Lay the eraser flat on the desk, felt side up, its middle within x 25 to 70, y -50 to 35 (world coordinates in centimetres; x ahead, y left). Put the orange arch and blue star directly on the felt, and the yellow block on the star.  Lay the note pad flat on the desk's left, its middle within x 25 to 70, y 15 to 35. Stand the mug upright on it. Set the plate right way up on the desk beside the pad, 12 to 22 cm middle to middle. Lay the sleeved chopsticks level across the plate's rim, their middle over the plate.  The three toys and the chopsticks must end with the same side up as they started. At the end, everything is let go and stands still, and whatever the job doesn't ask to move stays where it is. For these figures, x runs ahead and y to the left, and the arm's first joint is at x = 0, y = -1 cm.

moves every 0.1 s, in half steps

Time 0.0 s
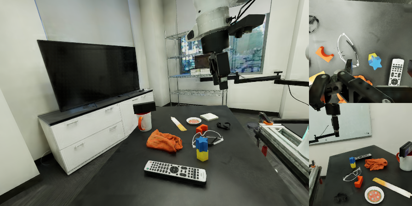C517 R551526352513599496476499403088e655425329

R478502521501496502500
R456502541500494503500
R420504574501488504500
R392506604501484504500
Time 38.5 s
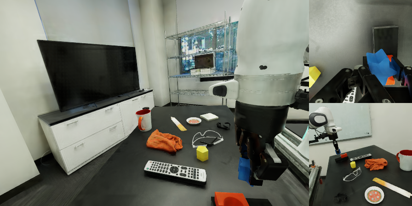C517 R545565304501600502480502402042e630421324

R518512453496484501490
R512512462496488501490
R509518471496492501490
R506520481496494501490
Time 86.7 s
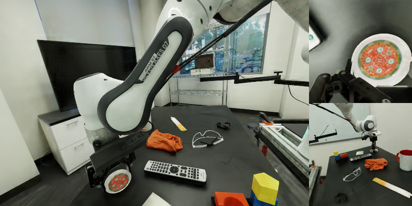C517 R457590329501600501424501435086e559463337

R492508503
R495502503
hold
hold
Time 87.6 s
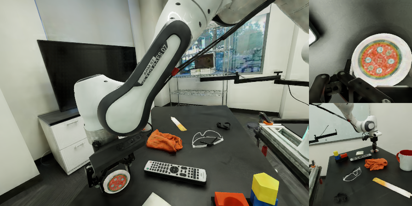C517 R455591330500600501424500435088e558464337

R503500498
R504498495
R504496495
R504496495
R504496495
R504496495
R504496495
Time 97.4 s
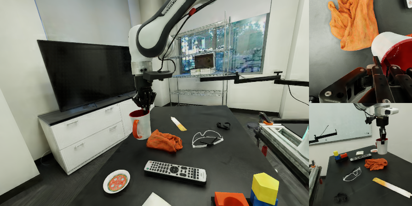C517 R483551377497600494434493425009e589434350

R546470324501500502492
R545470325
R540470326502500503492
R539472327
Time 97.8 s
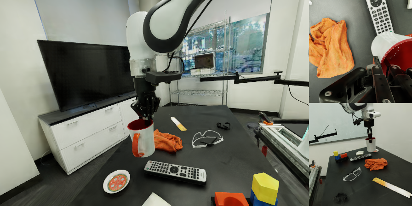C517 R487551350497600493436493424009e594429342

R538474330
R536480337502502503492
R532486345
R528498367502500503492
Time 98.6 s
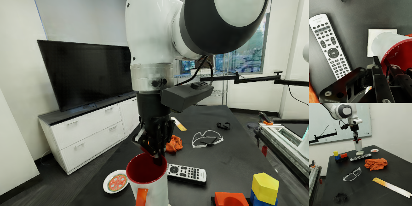C517 R495557311496600492438492422009e596428333

R496510501504504502492
R494494502
R492484503504502502492
R491480504505502504492
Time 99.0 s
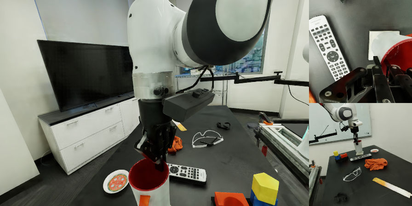C517 R495560311497600492437492423009e595429334

R491480504505502504492
R491480504505502504492
R492480503
R492480503
R494480502
R496482501
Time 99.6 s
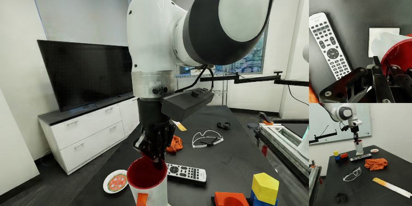C517 R494559312495600494437492423009e595429333

R499484498
R502490499
R504496499
R506500501
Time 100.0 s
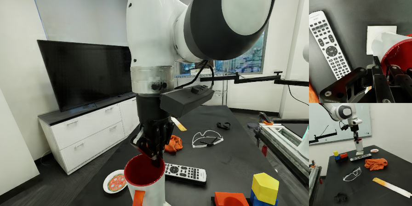C517 R493557311494600494437492423009e596428333

R506502501
R506502501
R506502501
hold
hold
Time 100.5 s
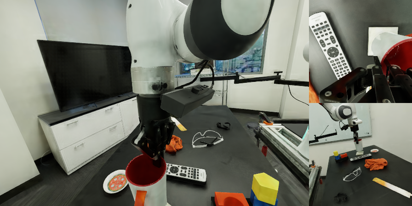C517 R494557311495600494437492423009e596428334

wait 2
R500510497
R500520497497500500492
R500532497
R500544497
R499544496
R497542495
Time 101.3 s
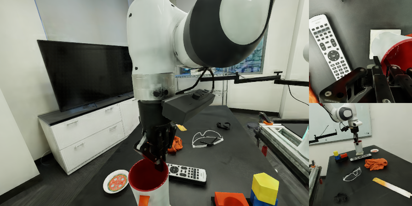C517 R495561311497600494436493423009e594429334

R493534497
R493526497
R494520499
R493514500
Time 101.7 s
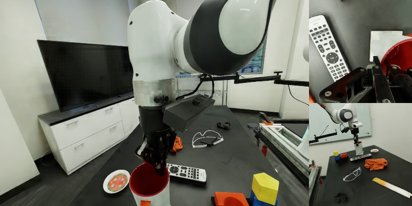C517 R495563311497600493437493423009e592430334

R493512500
R493512500
R493512500
R493512500
R496512501500500503532
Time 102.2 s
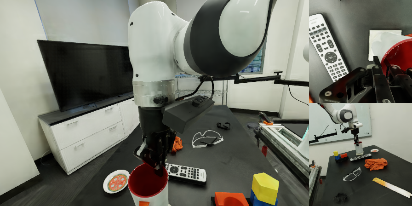C517 R494564311496600493437492423009e592430334

R498510501498500501532
R501506502500500500531
R504506502500500500522
R507508503500500497514
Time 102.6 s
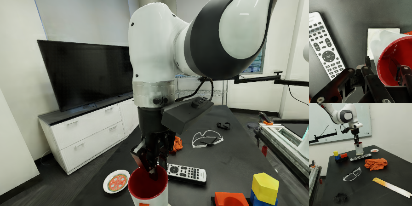C517 R493564311494600493437491423038e592430334

R507508503500500497505
R510508503
R510508503
R510508503
R510508503
R510508503
R510508503
R508508501
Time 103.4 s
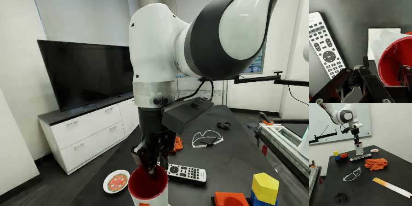C517 R494564311494600493437491423040e592430334

R506480501
R504452499
R504428502
R503410505
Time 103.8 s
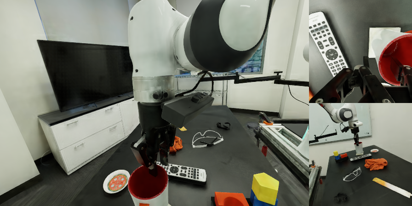C517 R494560312495600494436492423040e594429334

R512416531499506498500
R521430554498510497500
R534460599498516497500
R547482634498520494500
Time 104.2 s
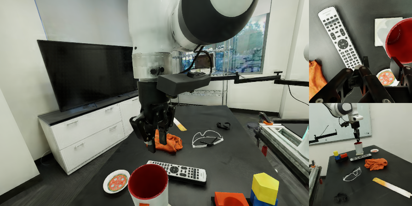C517 R495551322495600495431493428040e601426335

R556504654498522494512
R561516661498524494512
R560522656497524495510
R558524653498524497500
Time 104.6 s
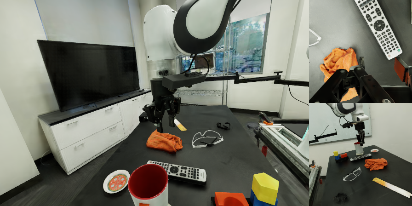C517 R503554348498600497421497439052e604425339

R553524649497524500500
R548524650498524501500
R545526652498524501500
R541530653498524501500
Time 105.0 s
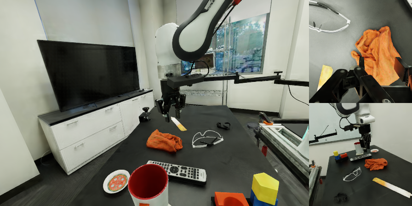C517 R512557374499600498413498451052e605425344

R537534655500524500500
R533538656500524500500
R528542657502522499500
R521544657502522499500
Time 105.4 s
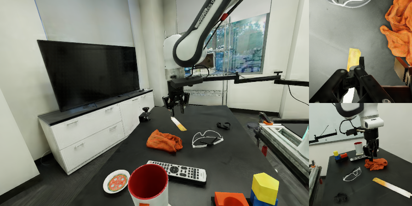C517 R520562398500600499406500465052e603427350

R518550652503520500500
R514556647503518500500
R507564616500514500500
R498570587500508500500
